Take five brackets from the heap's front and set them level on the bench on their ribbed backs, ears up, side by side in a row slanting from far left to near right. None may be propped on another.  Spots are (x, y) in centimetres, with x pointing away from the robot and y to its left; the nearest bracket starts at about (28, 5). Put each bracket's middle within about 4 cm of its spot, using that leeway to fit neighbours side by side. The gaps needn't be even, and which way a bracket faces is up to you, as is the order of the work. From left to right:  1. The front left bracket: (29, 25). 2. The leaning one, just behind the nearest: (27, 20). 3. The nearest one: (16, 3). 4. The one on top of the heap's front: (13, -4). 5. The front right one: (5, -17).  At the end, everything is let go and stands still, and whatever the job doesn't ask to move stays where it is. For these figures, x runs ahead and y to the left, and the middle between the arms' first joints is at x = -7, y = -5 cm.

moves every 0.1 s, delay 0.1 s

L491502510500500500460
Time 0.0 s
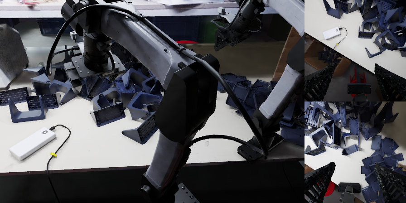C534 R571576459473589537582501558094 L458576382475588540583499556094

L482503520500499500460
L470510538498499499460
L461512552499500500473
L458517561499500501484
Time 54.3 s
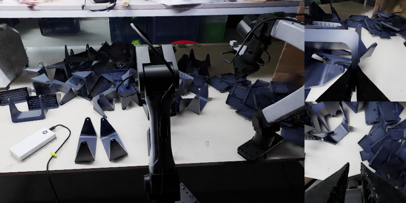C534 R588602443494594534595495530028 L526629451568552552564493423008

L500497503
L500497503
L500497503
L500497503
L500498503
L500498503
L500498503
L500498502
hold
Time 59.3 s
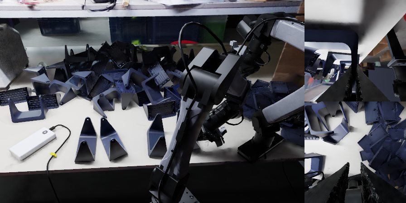C534 R588602443494594533595495530028 L530639389433574500508507401008

L500500500500500500493
L500500500
hold
hold
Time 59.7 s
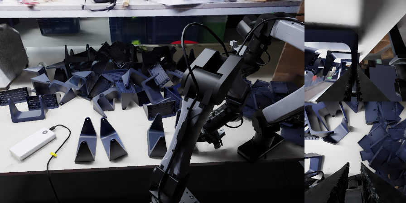C534 R588602443494594533595495530028 L530639389432573500507507401008

L497498497498500502493
L494496494497500504493
L492495492496500506493
L489494489495500507493
L488496488494500508493
L486497487493500509493
L486499487493500509493
L486501486493500509493
L486501487493500509493
L487501487493500508493
L489500488493500508493
L489500488493500507493
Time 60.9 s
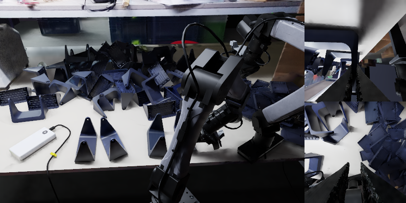C534 R588602443494594533595495530028 L529639389430572500507506400008

L490500488493499507493
L490500488493499507493
L491500489494499506493
L492500490494499505493
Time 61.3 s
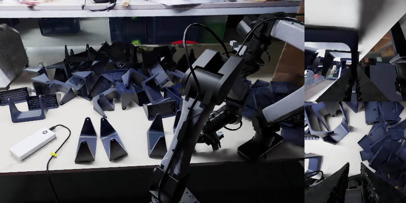C534 R588602443494594533595495530028 L528639389429570499506506400008

L493500490495499504493
L493500491495499504493
L495499493496499503493
L498499495
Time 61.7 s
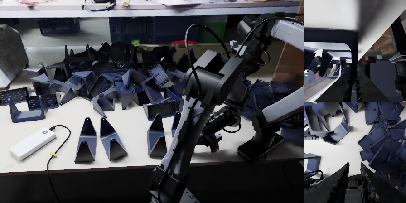C534 R588602443494594533595495530028 L526639387426567497506503400008

L499498497
L500499498
L500499498
L500499498
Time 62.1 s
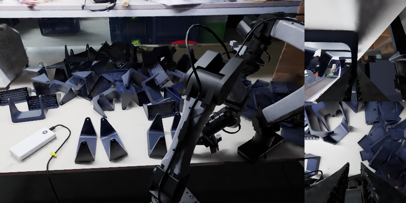C534 R588602443494594533595495530028 L526639387426567497507502400008

L500499499
hold
hold
hold
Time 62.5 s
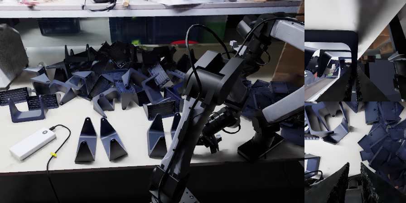C534 R588602443494594533595495530028 L526639386426567496507502400008

hold
L500499501500501500539
L500499501500501500539
L500498502501501500526
L500496503
L499496503
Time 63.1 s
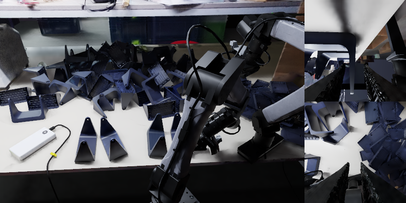C534 R588602443494594533595495530028 L526640385426567493509500400046

L499496503
L510490500499501492500
L521484496497501485500
L536471499499500475500
L548459503503500467500
R484501512502491500500 L547452507507499465500
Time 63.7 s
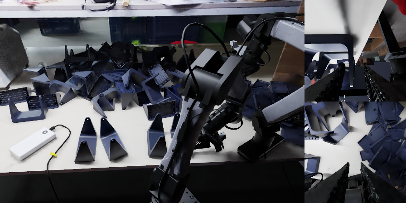C534 R588602443494594533595495530028 L533635386439579493508498400046

R468502524504481500500 L540451506509499466500
R444509531504469499500 L512460512508490471500
R426514534504460499500 L488468520508480475500
R416518527503457500500 L463477529508470478500
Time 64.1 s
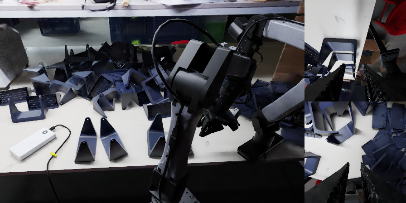C534 R579607447491595529588494547028 L539623388461592497513503401046

R413518521504458501500 L451482533509465480500
R423512513505464503500 L447483531511464481500
R433511506504470503500 L445484529514464481500
R457502505504481503500 L443483525517465482500
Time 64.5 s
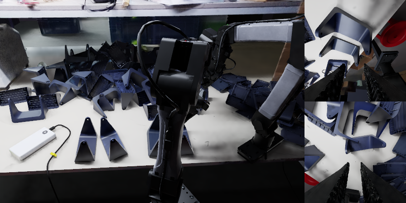C534 R554619451484597519559494580028 L515619395478596485557501418046

R473494505504489504500 L441482524520465484500
R484488506504495505500 L439482519523465486500
R487488505504496504500 L437482516524466489500
R489488504503496504500 L435481510526466491500
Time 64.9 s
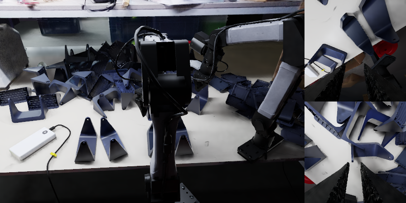C534 R550620451483597518554494584028 L491615394495599489587499450046

R489489504503497504500 L433480505526466494500
R491491503503497503500 L433479497527467497500
R494495501 L432478492527468500500
R497497500 L433476484527468503500
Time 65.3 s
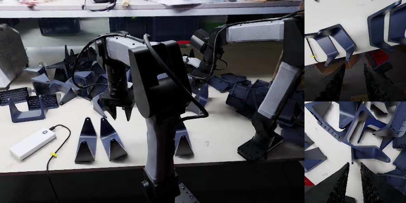C534 R548618452480596520552493585028 L472612387502600501599498486046

R499498500 L434476479527469506500
L438475472525469509500
L440474466524470511500
L449476469520475513500
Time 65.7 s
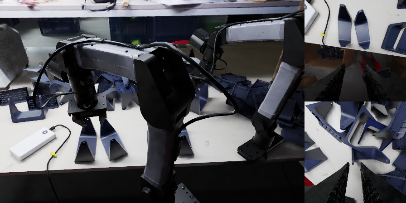C534 R547618452479596520551493586028 L452606369497599517595497531046

L456478472517479514500
L468482490514489513500
L477484504511496513500
L481486512510501512500
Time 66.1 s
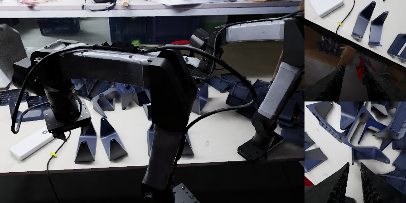C534 R547618452479596520551493586028 L445604358491597522587497549046

L482487514509501512500
L482487513509501512500
L482487512508501512500
L483488511507501511500
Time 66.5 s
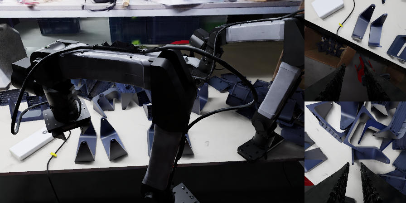C534 R547618452479596520551493586028 L444603360489596525588497548046

L484491509506501510500
L486495506504500507500
L489497504502500505500
L493498502501500503500
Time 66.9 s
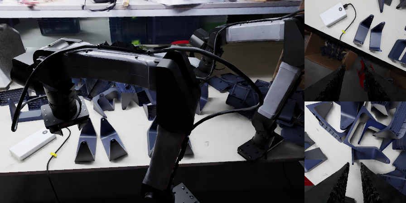C534 R547618452479596520551493586028 L442601362483594529588501547046

L496499500
L498500499
hold
hold
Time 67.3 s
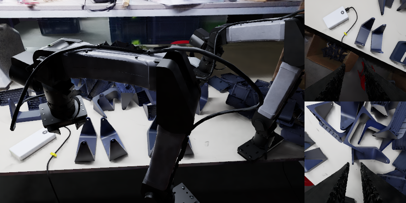C534 R547617452479596521551493586028 L440601362481594530588503547046

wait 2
R500508499497500498500
R500515499495500496500
R500526499493500493500
R500535498490499491500
R501538498489500490500
R502535497490500491500
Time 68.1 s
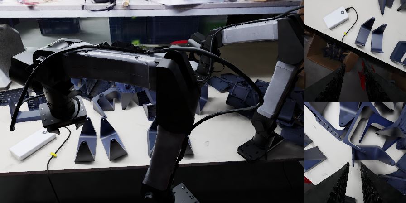C534 R547623452484597516551495586028 L440601362481594530588503547046

R503532497491500491500
R503530496491500492500
R504530495491500492500
R505528495491500492500
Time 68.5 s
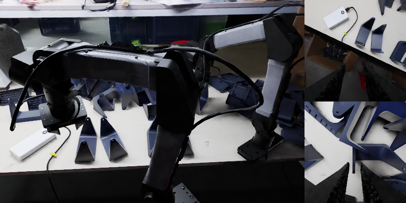C534 R547631451490599509550497586028 L440601362481594530588503547046

R504521496493500494500
R504515496495500495500
R503510496496500496500
R503509496496500497500
